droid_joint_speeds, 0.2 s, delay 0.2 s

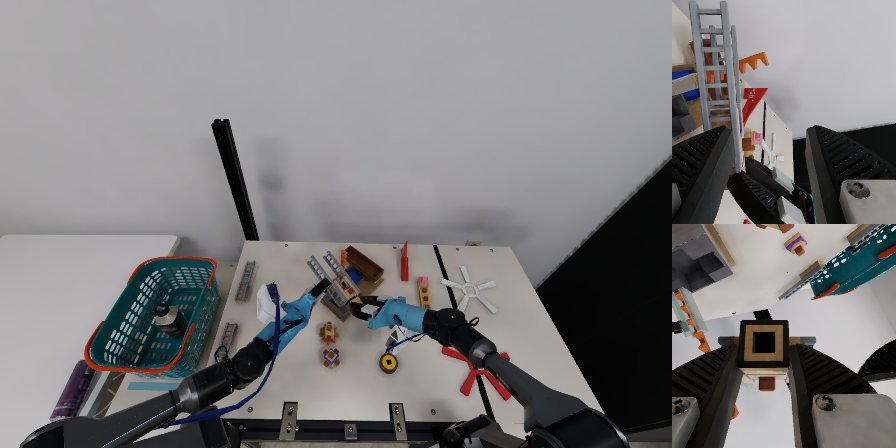R joints 17 73 -36 88 35 100, 284 -42 168, 46 76 -46, -63 65 43, 31. L joints -54 58 -33 -72 -21 -3, 272 54 255, 82 -54 -22, -1 -39 92, 47. Camera -87 36 853, 70 -2 -71, 1 -100 3

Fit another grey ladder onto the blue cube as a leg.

[0.00, 0.00, 0.00, 0.00, -0.01, 0.01, 1.00, 0.45, 0.08, 0.00, 0.20, 0.56, 0.20, 0.50]
